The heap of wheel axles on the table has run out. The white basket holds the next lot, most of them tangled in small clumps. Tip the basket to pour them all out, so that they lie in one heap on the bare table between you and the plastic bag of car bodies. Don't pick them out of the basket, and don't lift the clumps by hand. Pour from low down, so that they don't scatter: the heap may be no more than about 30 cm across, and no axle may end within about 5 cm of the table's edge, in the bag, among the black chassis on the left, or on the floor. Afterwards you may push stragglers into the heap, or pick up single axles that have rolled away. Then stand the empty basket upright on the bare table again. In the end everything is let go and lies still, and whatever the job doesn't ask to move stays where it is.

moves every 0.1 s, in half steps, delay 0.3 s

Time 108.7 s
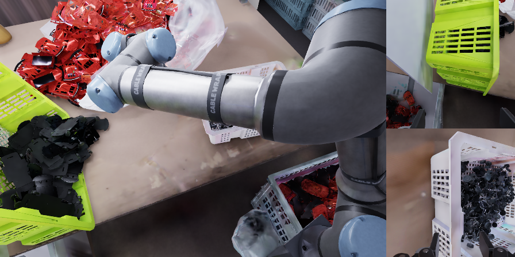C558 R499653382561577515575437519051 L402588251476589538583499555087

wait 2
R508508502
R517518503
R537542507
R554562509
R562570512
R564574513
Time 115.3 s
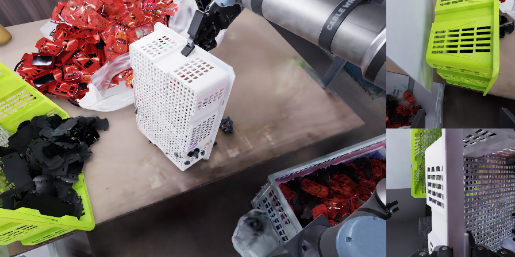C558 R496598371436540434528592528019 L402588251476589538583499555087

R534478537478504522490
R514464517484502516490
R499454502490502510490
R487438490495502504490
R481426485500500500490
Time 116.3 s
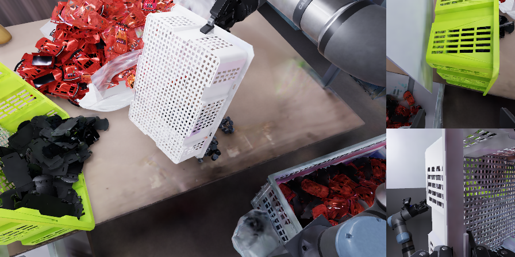C558 R505589381430516430512599511019 L402588251476589538583499555087

R463440464513500489490
R475460475508502493490
R484476484505502496490
R491486491
R496494495
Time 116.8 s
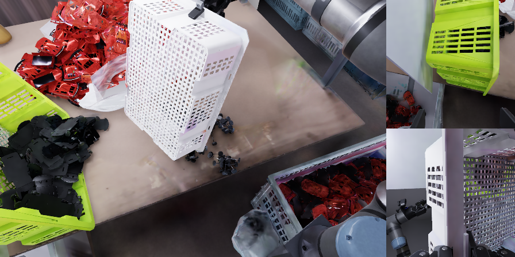C558 R498576375432527432519596519019 L402588251476589538583499555087

R497496496
hold
hold
hold
hold
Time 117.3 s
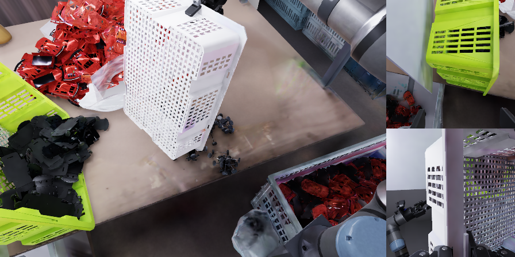C558 R497574373432529433521596520019 L402588251476589538583499555087

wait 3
R502496501505498496490
R503492502509498491490
R517486503521498479490
R530478503530500471490
R567484507542500457490
R602492511552502447490
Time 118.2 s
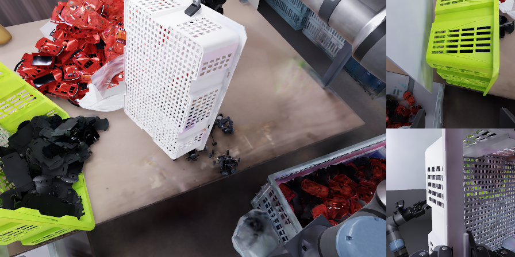C558 R497574373433531433522595522019 L402588251476589538583499555087

R645514514560496442490
R682534518565490440490
R709550522566478443490
R726560522567466446490
R730564522564454451490
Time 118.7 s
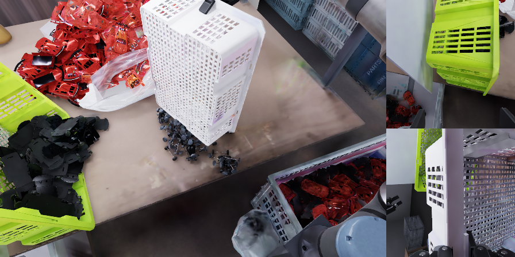C558 R508572373444558442541581542019 L402588251476589538583499555087

R730566522564444455490
R726572522563438461490
R721580522560434467490
R713590520561430472490
R707600519561430477490
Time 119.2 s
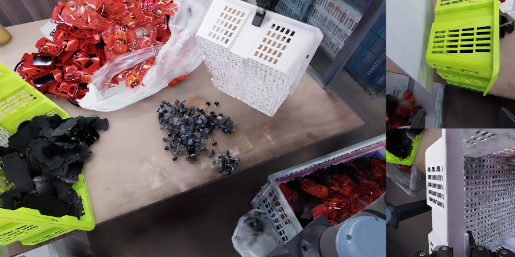C558 R541581376473587460548549573019 L402588251476589538583499555087

R698614518563428482490
R692626517562428487490
R683644517565430490490
R674660516565430495490
R659678515566434500490
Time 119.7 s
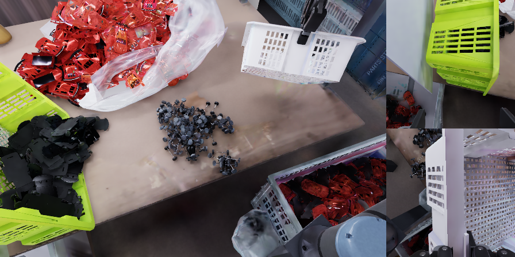C558 R572595379495599485521516597019 L402588251476589538583499555087

R646692512567436503490
R625706510569444508490
R606716506569450511490
R579710502566462514490
R556702499563472514490
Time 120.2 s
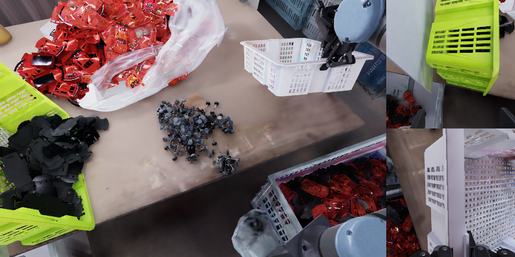C558 R597620382496598517485482597019 L402588251476589538583499555087

R534674496552482513490
R521648496543490513490
R511616492534494509490
R507592495526498510490
R505572496519498506490
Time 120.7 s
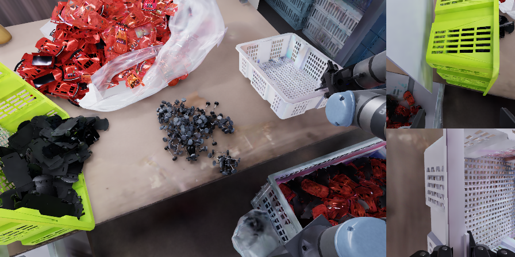C558 R607651384483587546470451582019 L402588251476589538583499555087

R504558497515500506490
R503540499510500503490
R503524499506500501490
R503514499
R503506499
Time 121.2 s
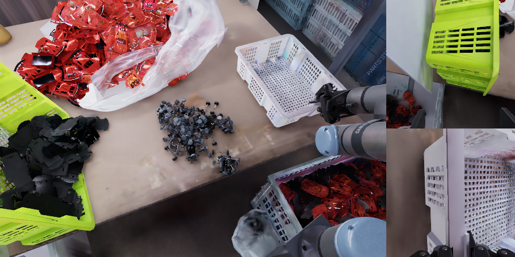C558 R608665383478579557471439574019 L402588251476589538583499555087

R503504499
hold
hold
R500500500500500500529
R501498498500500500529
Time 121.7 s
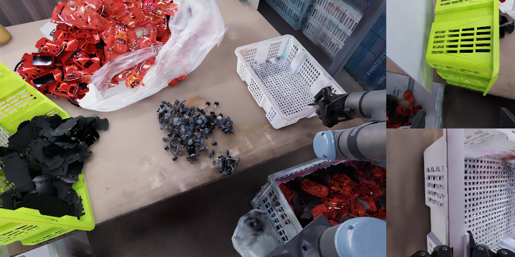C558 R608667383478578558471437573019 L402588251476589538583499555087

R501496498500500500529
R502496497500500500529
R503486490500500500521
R505478482499500502507
R509456466
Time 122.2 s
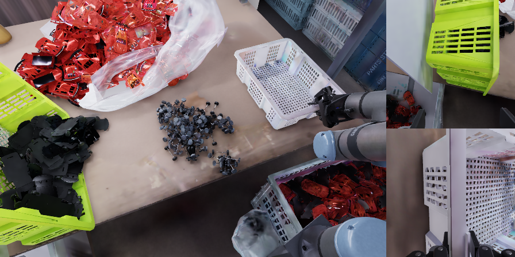C558 R609667383478578559471437572034 L402588251476589538583499555087

R515438453
R494412437
R471390424
R419386428496510503500
R373388432490518506500
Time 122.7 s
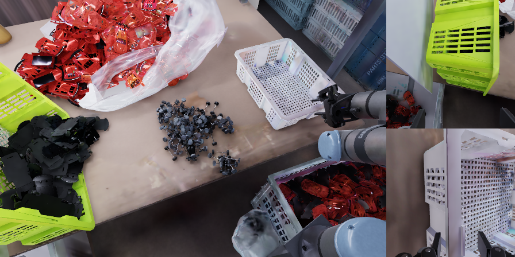C558 R610662380478578559472437573048 L402588251476589538583499555087

R337394439483536511500
R315400446475550516500
R304402449468566521490
R299400450463578525490
R299400450459586528490
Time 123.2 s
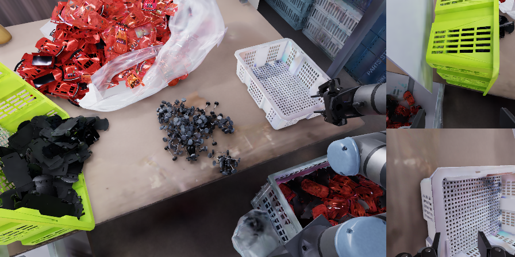C558 R597646370480580557479440577048 L402588251476589538583499555087

R299400450457592529490
R294398450456596530500
R293398449453598531500
R286398448453600531500
R284398449451598530500
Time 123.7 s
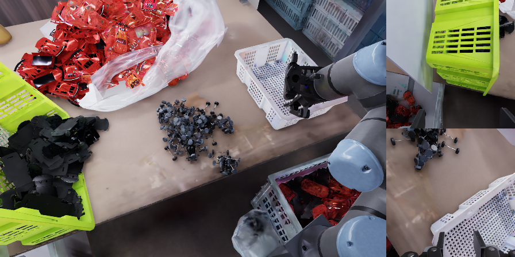C558 R568632364489588547517456588038 L402588251476589538583499555087

R293402449455590528500
R300408453459582525500
R323418457466566520500
R342428463472554517500
R377444471480538512500
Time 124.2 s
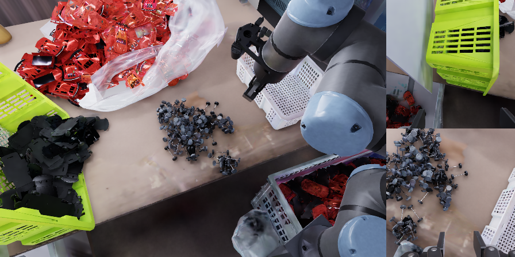C558 R537617357492596529564483575038 L402588251476589538583499555087

R405456477486526508500
R438472484493516505500
R465482490496508503500
R481490494
R491496495
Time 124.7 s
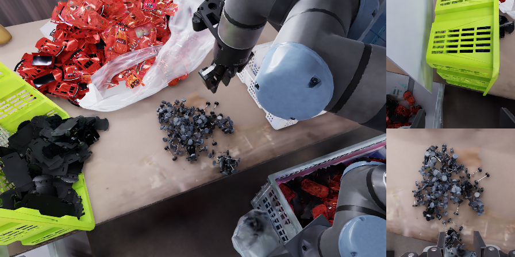C558 R515607352490598518583498556038 L402588251476589538583499555087

R495498497
R497498496
hold
hold
hold
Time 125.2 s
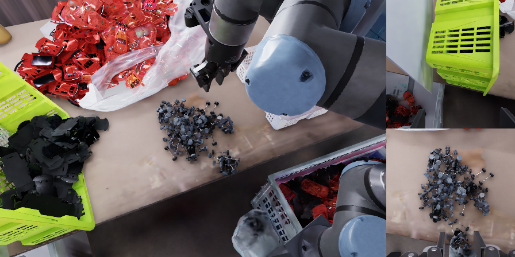C558 R511606352490598517584499554038 L402588251476589538583499555087

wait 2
R508514493498500499500
R514526483
R535562458495502497500
R552594435491504495500
R570628411486504492500
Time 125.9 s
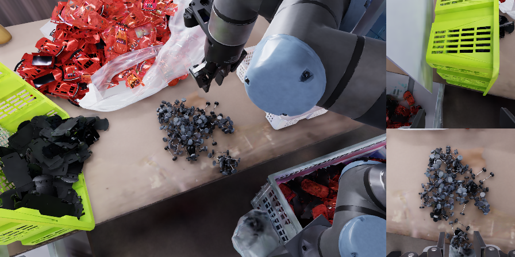C558 R511606351490598517584499554038 L402588251476589538583499555087

R584650393483506490500
R593666382479506488500
R598674376476508486500
R599678374476508486500
R602680374476508486500
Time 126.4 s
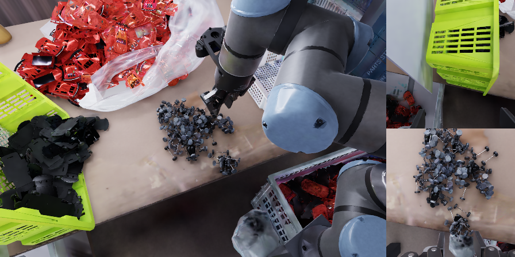C558 R519620341493599511585500553038 L402588251476589538583499555087

R596684380479506488500
R590686387483504490500
R571688409488504493500
R555688430493502496500
R536674456
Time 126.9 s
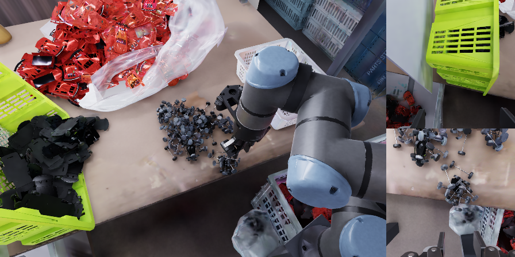C558 R534647322500600499587500550038 L402588251476589538583499555087

R521660475
R508638498
R497618514
R486584533
R477556549
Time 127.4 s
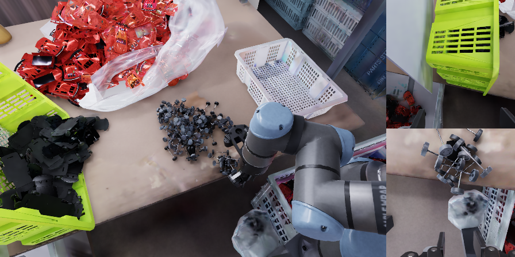C558 R541674312502600495587500549038 L402588251476589538583499555087

R472532560
R466516566
R463508571
R462504573
R462504573
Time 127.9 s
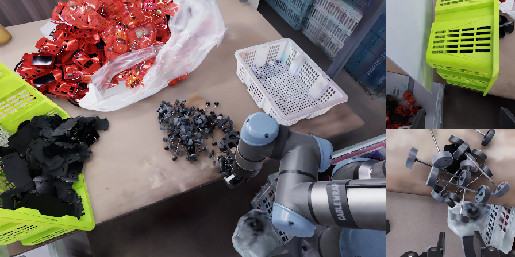C558 R538686317503600495587500549038 L402588251476589538583499555087

R462504573
R462506573
R462508573
R462508573
R461508574
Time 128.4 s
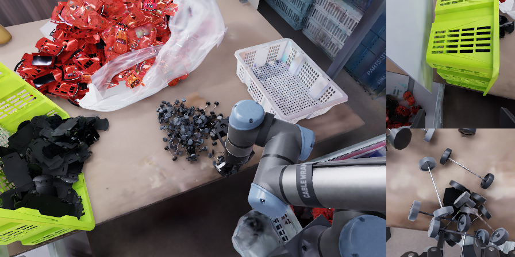C558 R533686327503600495587500549038 L402588251476589538583499555087

R460506576
R459504578
R461504579
R461502579
R464502574
